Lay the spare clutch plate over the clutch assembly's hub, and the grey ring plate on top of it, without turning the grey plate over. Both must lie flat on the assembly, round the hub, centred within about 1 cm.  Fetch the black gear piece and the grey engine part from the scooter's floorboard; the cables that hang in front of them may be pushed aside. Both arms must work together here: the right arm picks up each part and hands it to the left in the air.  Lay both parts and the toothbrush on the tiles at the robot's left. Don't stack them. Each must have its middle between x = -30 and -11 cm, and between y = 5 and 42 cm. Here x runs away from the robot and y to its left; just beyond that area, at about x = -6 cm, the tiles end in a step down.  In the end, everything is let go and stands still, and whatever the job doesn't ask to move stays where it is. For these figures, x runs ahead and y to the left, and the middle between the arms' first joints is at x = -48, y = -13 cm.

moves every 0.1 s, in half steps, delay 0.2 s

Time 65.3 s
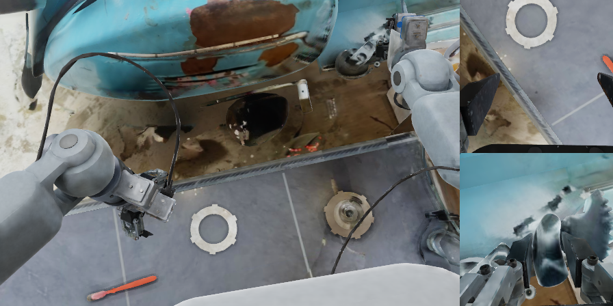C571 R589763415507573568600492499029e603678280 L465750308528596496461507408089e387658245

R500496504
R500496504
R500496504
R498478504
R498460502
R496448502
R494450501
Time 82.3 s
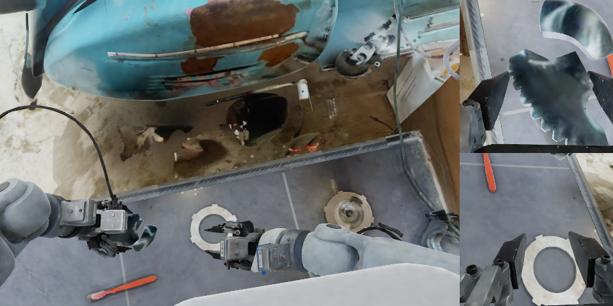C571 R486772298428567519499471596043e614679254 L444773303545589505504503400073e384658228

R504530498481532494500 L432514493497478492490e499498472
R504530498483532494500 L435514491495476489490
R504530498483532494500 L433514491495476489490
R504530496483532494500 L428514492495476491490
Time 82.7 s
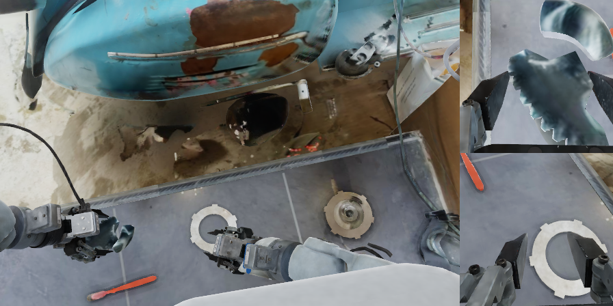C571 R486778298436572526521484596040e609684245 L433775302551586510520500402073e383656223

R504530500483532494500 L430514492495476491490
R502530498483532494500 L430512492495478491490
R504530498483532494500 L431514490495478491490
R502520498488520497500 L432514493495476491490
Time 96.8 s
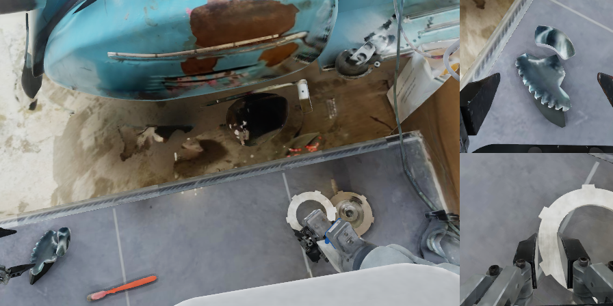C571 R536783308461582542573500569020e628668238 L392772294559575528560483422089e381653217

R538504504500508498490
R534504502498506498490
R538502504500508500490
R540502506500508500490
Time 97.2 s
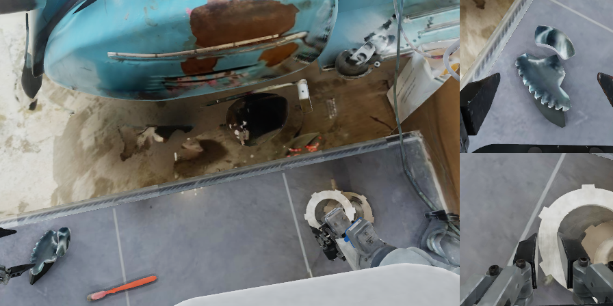C571 R545784309464582545577500563020e631664236 L392772294559575528560483422089e381653217

R524504501
R520502502500504498490
R520502502
R522502500500504500490
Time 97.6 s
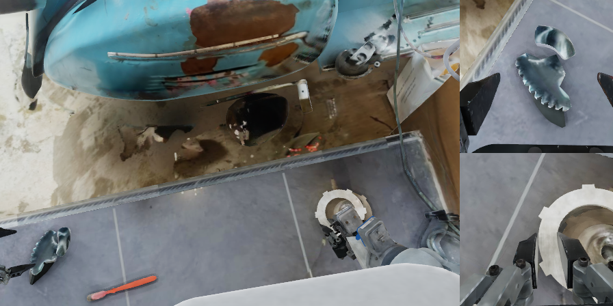C571 R551783310466582546580500560020e632662236 L392772294559575528560483422089e381653217

R520502502
R518504500498504500490
R518502502
R520502502500504498490
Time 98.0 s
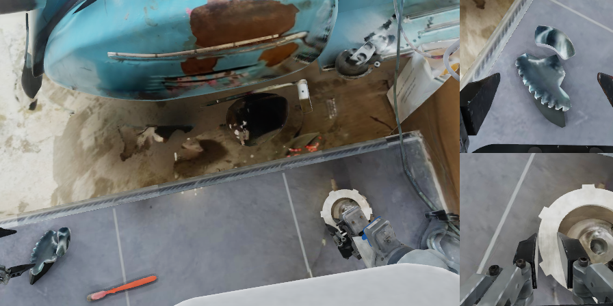C571 R554783311466582547581500558020e633660235 L392772294559575528560483422089e381653217

R514502502
R508502499
R504502498
R504502498
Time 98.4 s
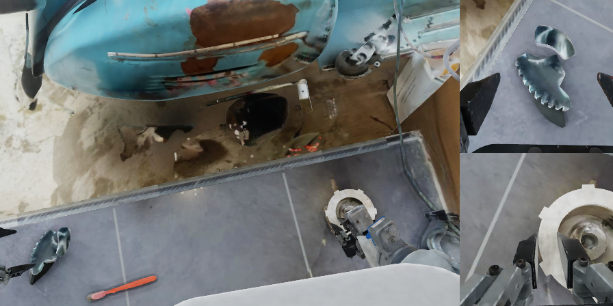C571 R556783311468582548582499557020e634660235 L392772294559575528560483422089e381653217

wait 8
R500508502
R500516504
R498514504
R496512500
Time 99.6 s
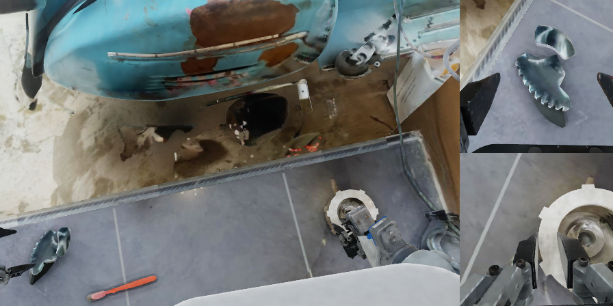C571 R557785311468582548583499556020e633660235 L392772294559575528560483422089e381653217

R496512500
R496514500
R498512500
R496512500
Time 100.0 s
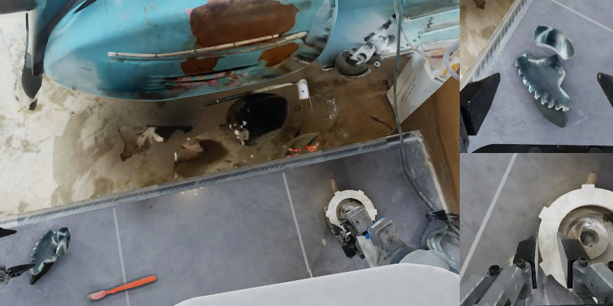C571 R557787312468582548583499556020e632662235 L392772294559575528560483422089e381653217

R496506500500500502514
R496502500500500502511
R498500498500500500509
hold
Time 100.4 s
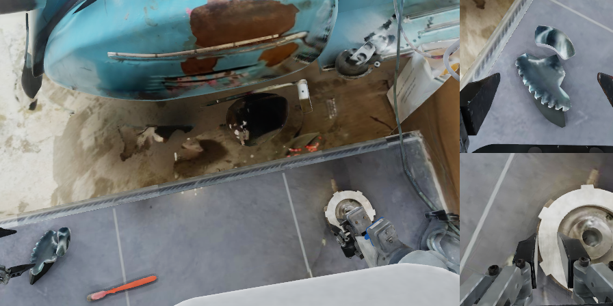C571 R557789312468582548583500556024e631663235 L392772294559575528560483422089e381653217

hold
R496500500
R496500500
R496500500
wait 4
R498476498
R498452498
R501446510500502502500
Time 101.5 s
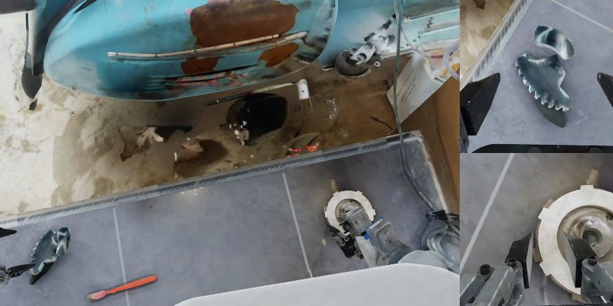C571 R557788311468582548583499556029e632663235 L392772294559575528560483422089e381653217

R502450520500506502500
R508464537498514504500
R509474549495520506500
R512480560497524506500
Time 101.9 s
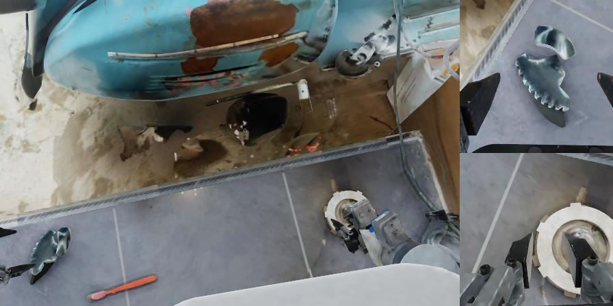C571 R557779314469582548585501553029e635658235 L392772294559575528560483422089e381653217

R509480561497524508500
R512482558495524506505
R515482562497524506505e480526496
R512482560497524506505e478528496
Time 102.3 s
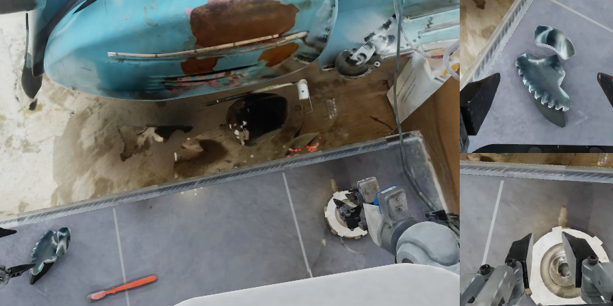C571 R559775324473583550592507538030e633661236 L392772294559575528560483422089e381653217

R516484560495524506500
R515484562497524506500
R517484562497524506500
R514486558495524506500
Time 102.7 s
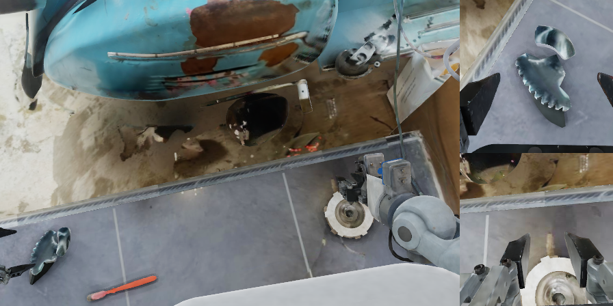C571 R561772336478583551597512522035e629666236 L392772294559575528560483422089e381653217

R516482560497524506500
R516482560497524506505e483518528
R518484558495524506505e486514537
R516484560495524506505
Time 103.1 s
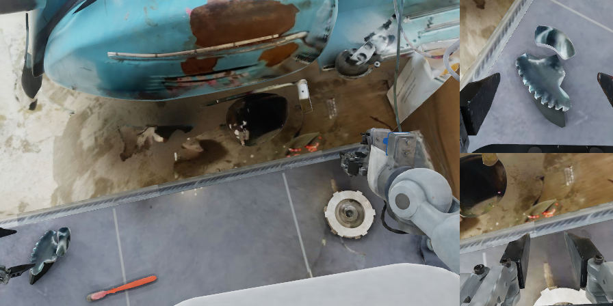C571 R564769348484584552599517504036e624672239 L392772294559575528560483422089e381653217

R514486558495524506500
R514484560497524506500
R516484560497524506500e483510544
R516486558495524506500e487506549
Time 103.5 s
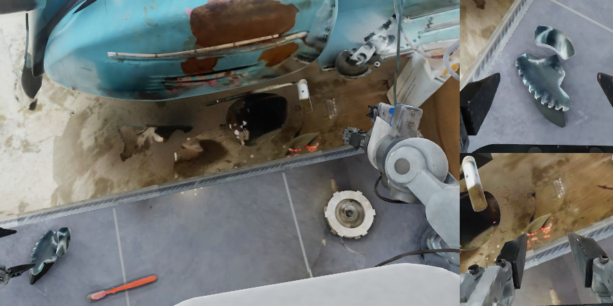C571 R566766359489585551597520487041e619676246 L392772294559575528560483422089e381653217

R518484558496524504500
R514486558495524506500
R514486560495524508500
R518484560495524506505e478504550
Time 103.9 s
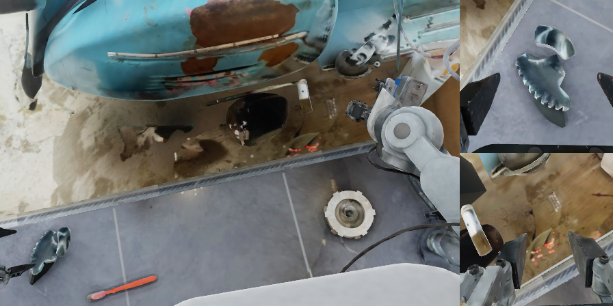C571 R568762370494586550592524470041e615679254 L392772294559575528560483422089e381653217

R518484558497524506505e480498552
R516484556497524506505
R514488554495524506500
R514488554495524506500
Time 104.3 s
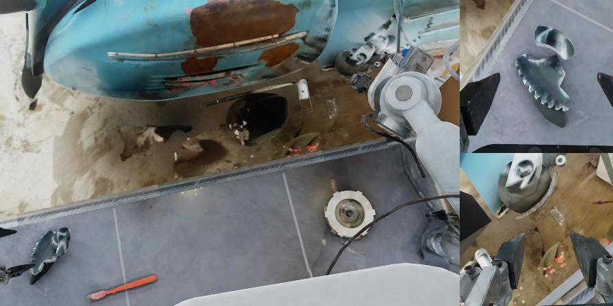C571 R571759382498588548585527454045e609681264 L392772294559575528560483422089e381653217

R515490546495520506500
R512492536496516504500
R510496519498510502500
R504498515500508502500e500492518
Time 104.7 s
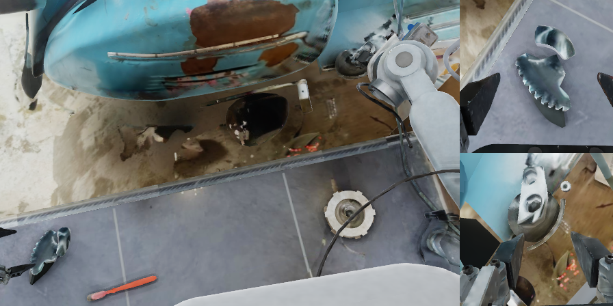C571 R573756392502589545576528442047e602682272 L392772294559575528560483422089e381653217

R506500515498508502500e500490520
R510496517498508502500
R508496515498508502500
R505500513498506502500
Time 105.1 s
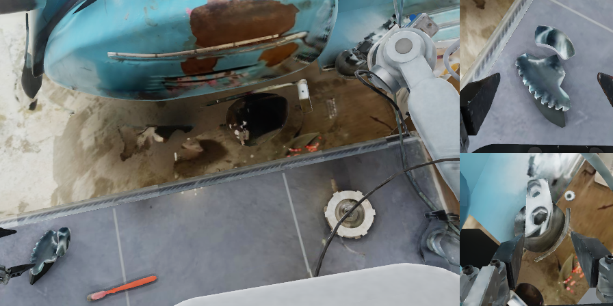C571 R573755396503589545573528437047e600681276 L392772294559575528560483422089e381653217

R505498513500506502500
R507498513500508502500
R503500508498506502500
R502500504
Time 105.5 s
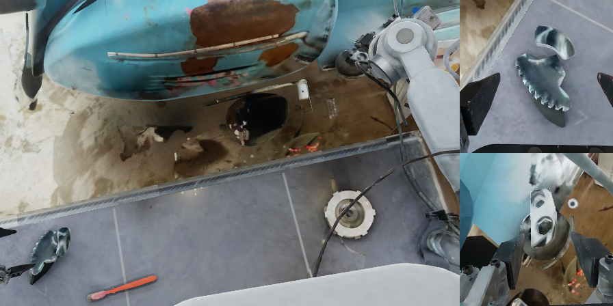C571 R574755398504590544570529434047e599680279 L392772294559575528560483422089e381653217

hold
R502502498
hold
hold
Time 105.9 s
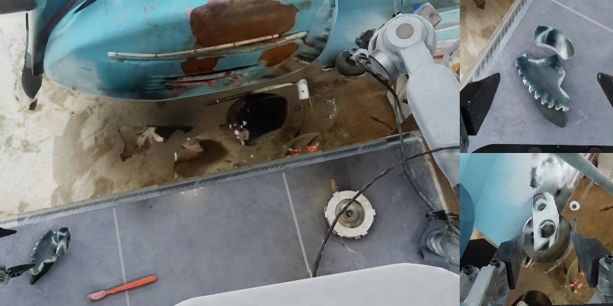C571 R574754399505590543568529433047e597680280 L392772294559575528560483422089e381653217

hold
R502512502
R501522508
R501526510
R501526510
R503526510
R501526510
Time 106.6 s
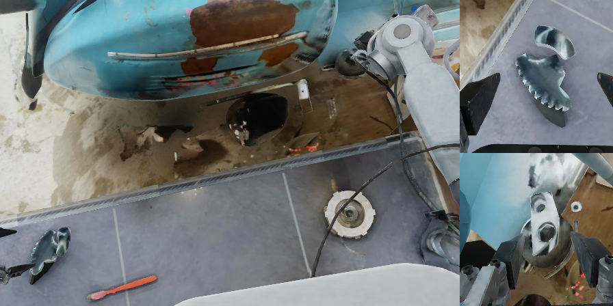C571 R575758401504590543568529433047e596680282 L392772294559575528560483422089e381653217

R501526510
R503526510
R503522508
R503518506
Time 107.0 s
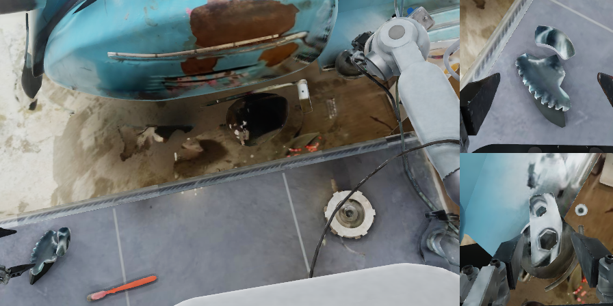C571 R575763403504590543568529433047e594680284 L392772294559575528560483422089e381653217

R502510504
R502504502
R500500502500500500460
R500500502500500500460
